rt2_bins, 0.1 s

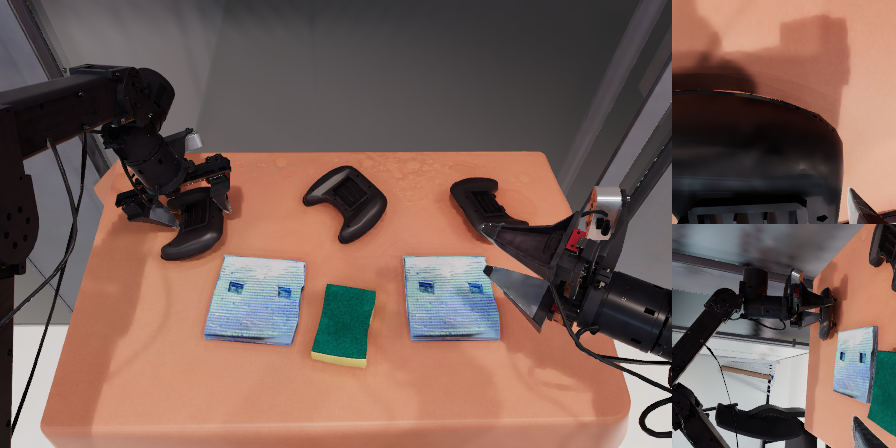R 259 -159 215, 56 81 -15, 11 -25 -96, 82. L 464 201 29, 2 -30 -95, 10 -95 30, 82. Camera -38 -1 649, 62 0 -79, 0 -100 0

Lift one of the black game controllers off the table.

0 128 128 128 128 128 128 0 128 128 128 128 128 128 0
